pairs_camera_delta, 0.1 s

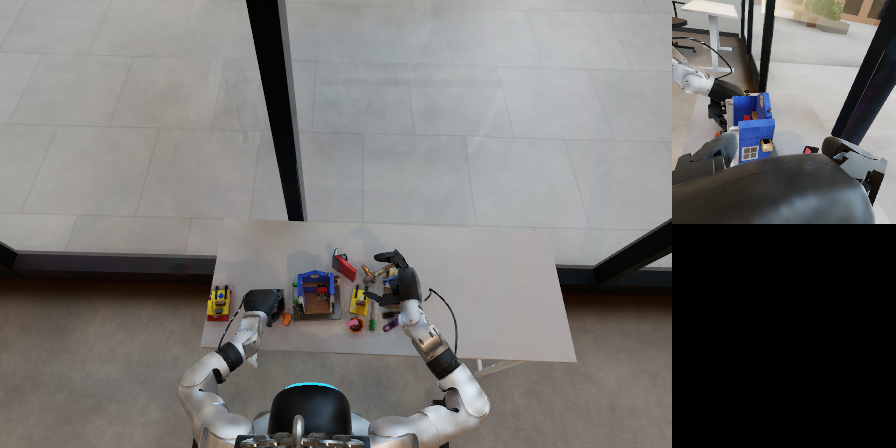R 88 119 955, -91 -17 38, 29 -91 28, 77, tips -24 39 131, -28 126 125, -51 43 53. L -159 242 1109, 32 48 82, 26 -87 41, 5, tips 18 77 122, 13 83 121, 47 33 51. Camera 1110, 2 -45 -89

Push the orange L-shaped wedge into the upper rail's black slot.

R: position x=+0 y=+0 z=+0 grip=+6 thumb thumb_x=+0 thumb_y=+1 thumb_z=+0 index index_x=+0 index_y=-1 index_z=+0 | L: position x=+0 y=+2 z=+1 rotation rx=-0.4 ry=-0.2 rz=-0.1 grip=-5 index index_x=+0 index_y=+1 index_z=+0
